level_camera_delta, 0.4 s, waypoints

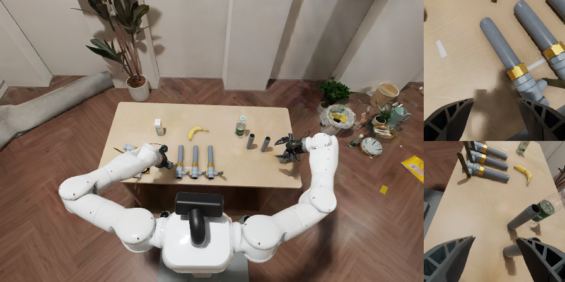R 372 1081 632, -67 71 23, -2 -33 94, 53. L -230 1180 597, 20 93 31, 87 -2 -50, 55. Camera 1273, 2 84 54, 100 -2 0

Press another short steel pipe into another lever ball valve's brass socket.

R538500515494480458499 L416505492500550501501
